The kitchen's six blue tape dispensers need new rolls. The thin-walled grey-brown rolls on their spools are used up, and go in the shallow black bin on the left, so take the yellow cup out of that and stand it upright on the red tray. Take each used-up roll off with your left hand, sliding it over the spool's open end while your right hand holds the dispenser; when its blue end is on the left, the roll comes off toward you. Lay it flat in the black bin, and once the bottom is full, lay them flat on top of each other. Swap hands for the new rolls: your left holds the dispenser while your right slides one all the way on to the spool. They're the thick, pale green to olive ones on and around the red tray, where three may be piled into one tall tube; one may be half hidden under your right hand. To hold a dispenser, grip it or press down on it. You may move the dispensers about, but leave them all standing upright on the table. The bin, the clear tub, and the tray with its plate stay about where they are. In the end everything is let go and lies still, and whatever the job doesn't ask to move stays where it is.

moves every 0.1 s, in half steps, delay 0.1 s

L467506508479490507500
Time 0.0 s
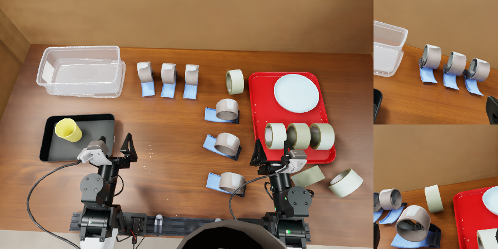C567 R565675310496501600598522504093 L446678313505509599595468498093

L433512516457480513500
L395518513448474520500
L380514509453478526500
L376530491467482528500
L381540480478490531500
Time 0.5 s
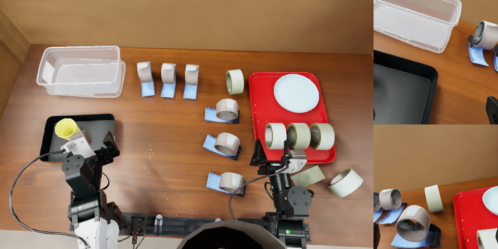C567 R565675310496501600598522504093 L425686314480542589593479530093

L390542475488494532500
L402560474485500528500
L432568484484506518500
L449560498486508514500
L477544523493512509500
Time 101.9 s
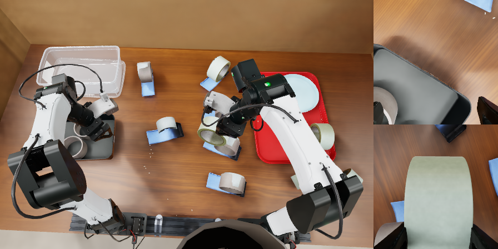C567 R523672319462593502533511594047 L429697328530595509558490419079

R342554463506414534490 L615524486555576441500
R356552475512428531490 L601534490544554428500
R369550484518438530490 L586542494531534420500
R407548497517462522490 L576542499518518433500
R440546505514478516490 L571530503514508450500
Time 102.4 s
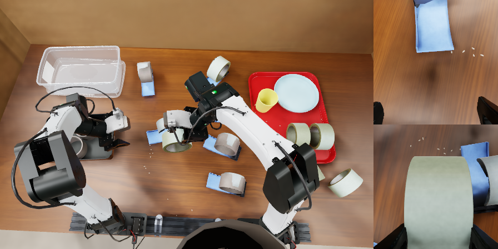C567 R495687318452587489484504599047 L445709326564575513522498403079

R472550503505492509490 L560504509512504468500
R486554500499496508490 L551494506506502481500
R491540495497498506490 L538490499500500486500
R491524495497498506490 L528490497498498486500
R487500495499498508490 L520488496499498488500
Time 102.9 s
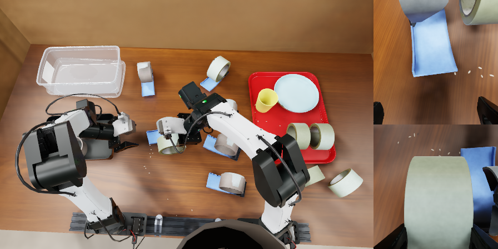C567 R492700319451586489479501598048 L451714327572567515519501402079

R486490498501498508490 L520486496501498488500
R486488498501498508490 L518486496501498488500
R486488498501498508490 L518486496501498488500
R486488498501498508490 L516486500501500492500
R488488497501498508490 L510488501
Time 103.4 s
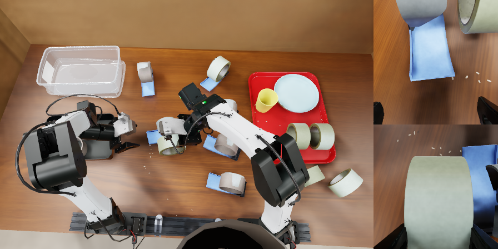C567 R492701320451586489479500598048 L452714327575565515520500402079

R490490497499498508490 L506492501
R491490495499498506490 L500494502
R494490497 L500496500
R496492498
R498494500
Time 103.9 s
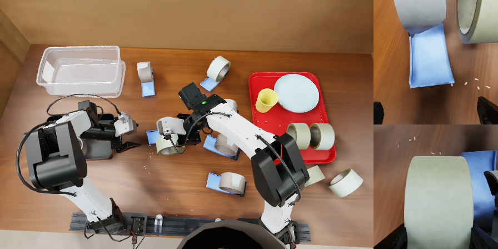C567 R491700319449585488479500598048 L454713327576563515520499402079

R498494500
R500494502
R500494502
R500494502
R500496502
R500496502
R500496502
R498496500
R498496500
R500496502
R500496502
R500496502
R500496500
R500496502
R500496502 L516520502500494500500
L535540504500488500500
L546548498494486497500
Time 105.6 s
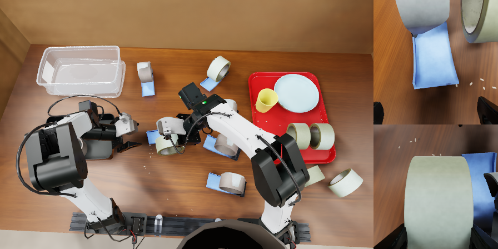C567 R490700319448585488478500598048 L455715328575564519521505402079

L544544495487484494500
L536536500485488494500
L534534500485492496500
L526530501485494496500
L517532494484494498500
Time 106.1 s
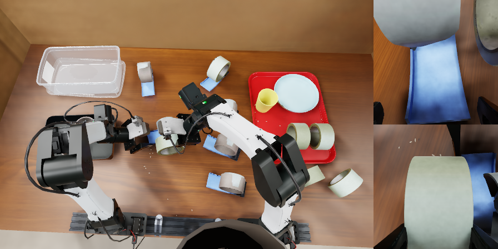C567 R490700319448585488478500598048 L464721330574562524525507403079

L507526493486494498500
L501522494488496499500
L499522494490498499500
L499522494492498499500
L499520494492498499500
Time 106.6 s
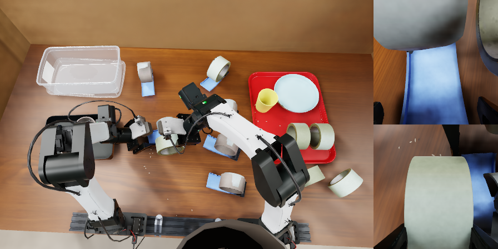C567 R490700319448585488478500598048 L465722330574563523527504404079

L499518494492498499500
L500514496
L500508498
L500504500500500500460
L498500502500500500460
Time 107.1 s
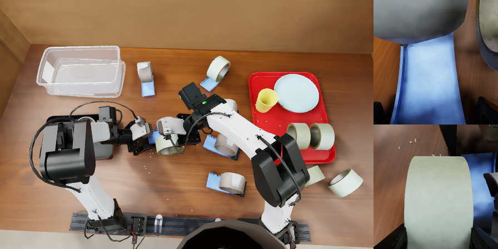C567 R490700319448585488478500598048 L465724329575563521527500404068

L498500502500500500460
L500500500500500500460
L500500502502500500460
L500500500500500500460
hold
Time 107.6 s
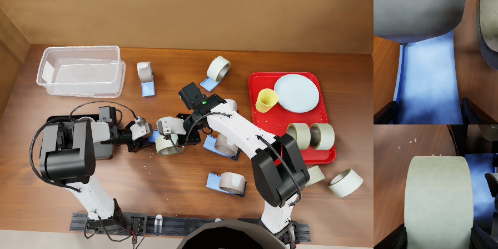C567 R490700319448585488478500598048 L465724329574563521527500404054

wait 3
R500496518500496500490
R500496536500490498490
R499502538500490498490
R503526528496492497490
R507538507491496495490
R504536502491498495490
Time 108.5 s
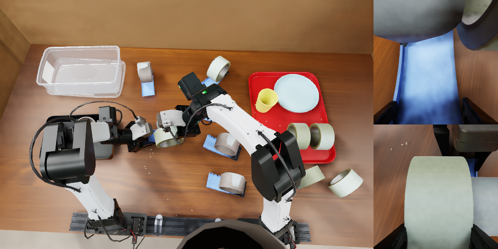C567 R490695325448585489474497597048 L465724329574563521528500404054

R504532500492498497490
R504532500492500497490
R504532500492500497490
R504532500492500497490
R504528500492500497490
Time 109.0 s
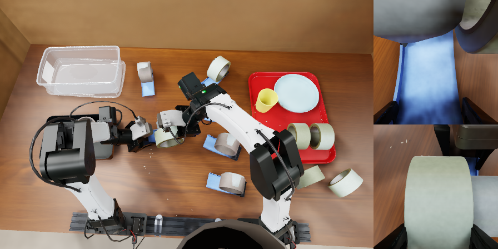C567 R490696325449585488474497596048 L465724329574563521528500404054

R502516498
R500504498
hold
hold
hold
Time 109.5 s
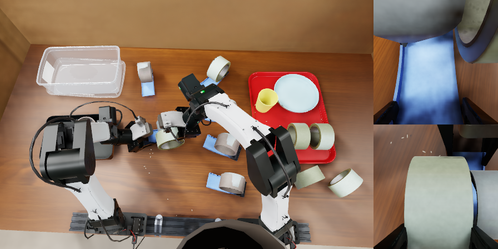C567 R490699325450585486474500596048 L465724329574563521528500404054

hold
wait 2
R499500506
R499498510
R498498514
R498500514
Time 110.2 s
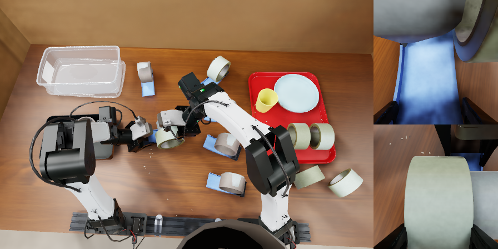C567 R490699326449585486474501596048 L465724329574563521528500404054

R496500517504500500490
R496500517
R498500514504498500490
R498502516506500501490
R498504516506500501490
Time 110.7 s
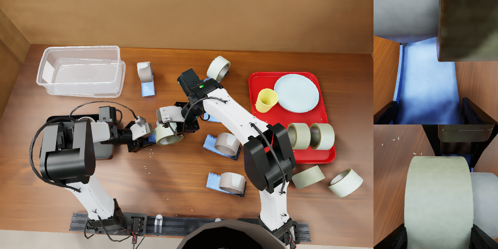C567 R489698329449585487474499596048 L465724329574563521528500404054

R496504519508500501490
R494504521510500501490
R496502519508500501490
R496502521506500499490
R497502523506500499490
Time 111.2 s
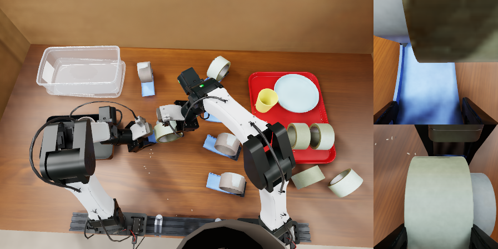C567 R488698331448584489473496596048 L465724329574563521528500404054

R497502523
R498502520
R500502516
R498502514
R498502516
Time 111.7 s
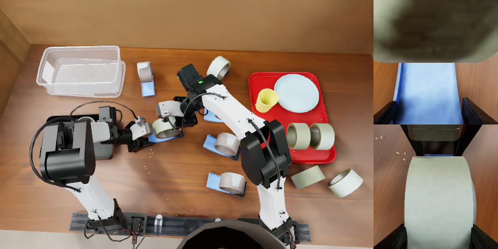C567 R487698335447584490473495596048 L465724329574563521528500404054

R496502521
R497502525
R497500523506500499490
R497496527508500499490
R498496531510500499490
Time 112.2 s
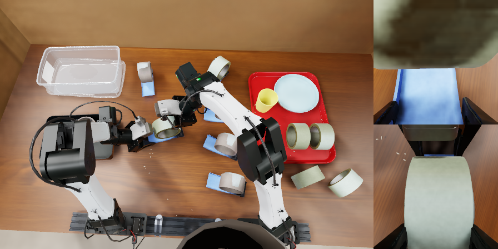C567 R487699336448585487473498596048 L465724329574563521528500404054

R496496537510500501490
R497496539512500501490
R498494536512500501490
R500500500500500500490
R500500500
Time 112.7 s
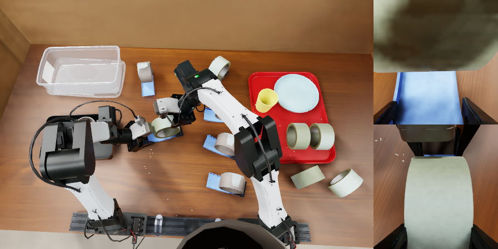C567 R486699337449585485473501596048 L465724330574563522529500404054

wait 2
L502500498
L500500498
R500500502500500500521
R500500502500500500520
R500500502500500500517
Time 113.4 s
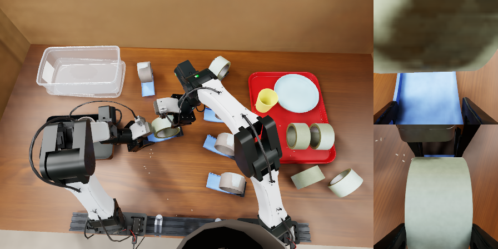C567 R486699337449584485473501596058 L465724329574563522528501404054

hold
hold
hold
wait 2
R517476506
R533450508
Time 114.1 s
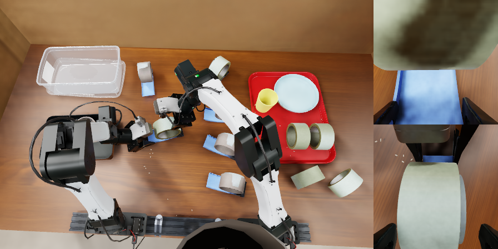C567 R486699337448584485473500596066 L465724329574563522527502404054

R544438511
R544438511500502502500
R542456495493514505500
R542470479485524510500
R546500450469544510500 L500474504498498500490
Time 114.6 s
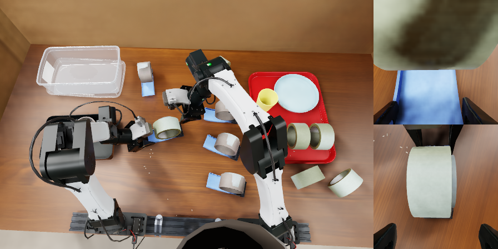C567 R495691339448584485477504597066 L465724329574563522527501404054

R544520434455562510500 L503450508500496500490
R534532429448564506460 L506444535504486502490
R520534435446562503460 L510440567512478503490
R508518453460544501460 L525446604512464501490
R504504465472530499472 L531454625508450497490
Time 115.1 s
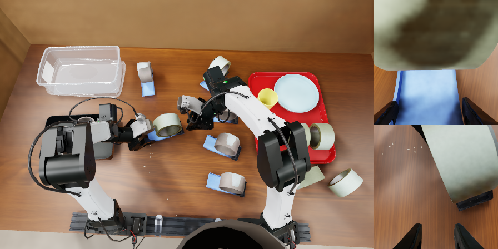C567 R502699331440578485508524597020 L466721332572565524534498406054

R503490477486518500487 L537456635503442496490
R502486484492512501500 L534464631495438493490
R502486484494508501500 L535478625491440493490
R504488483496506500500 L538480626495442493490
R504490483 L544478628500446496490
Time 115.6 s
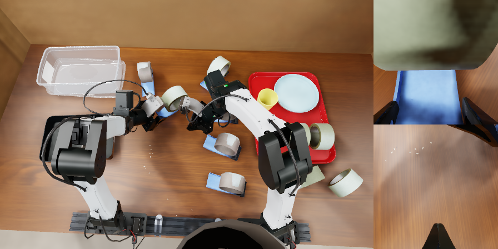C567 R502700329439577485517532593000 L475719354561565546560501420054

R503490490 L548474629503450496490
R499494494 L552472629506456497490
R500500496 L556470628510460497490
R500502496 L555470620512464499490
L554472612510466499490
